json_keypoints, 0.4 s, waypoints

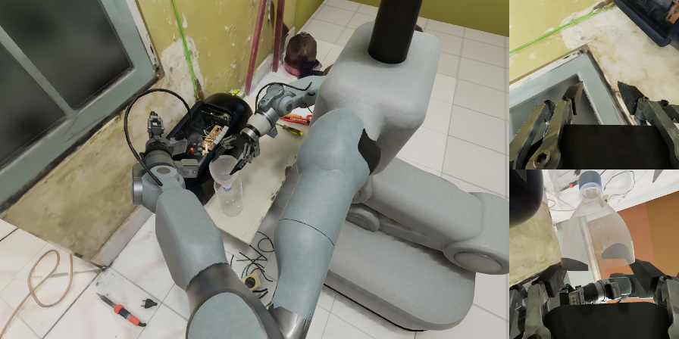R 298 216 291, 19 96 -22, -95 24 22, 89. L 522 229 392, 75 -62 -22, 9 44 -90, 55. Camera 7 528 921, 26 -47 -84, -87 -48 0
{"right": {"points": [275.7, 101.3, 317.6, 349.7, 203.2, 278.9, 246.9, 229.0, 302.5]}, "left": {"points": [431.1, 303.2, 418.8, 525.0, 245.4, 358.3, 518.1, 212.7, 425.6]}}

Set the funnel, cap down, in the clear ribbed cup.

{"right": {"points": [263.0, 115.2, 297.1, 324.4, 217.4, 256.6, 251.2, 236.3, 264.8]}, "left": {"points": [432.2, 304.7, 418.6, 525.2, 245.4, 358.0, 517.8, 212.7, 425.8]}}
